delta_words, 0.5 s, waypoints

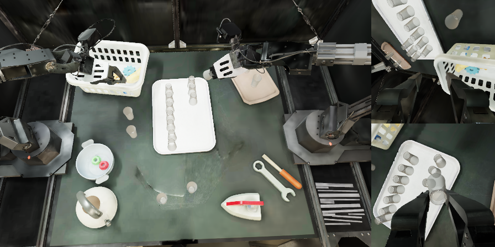R 96 655 475, -48 80 36, 81 25 53, 25. L -211 657 443, 56 77 30, -82 46 34, 51. Camera 842, 0 91 41, 100 0 0

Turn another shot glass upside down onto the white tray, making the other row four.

R left 55 down 68 near 46 tipnear 15 cw 21 tipright 17 close 5 L left 8 down 82 near 66 tipaway 7 cw 4 tipleft 22 open 1
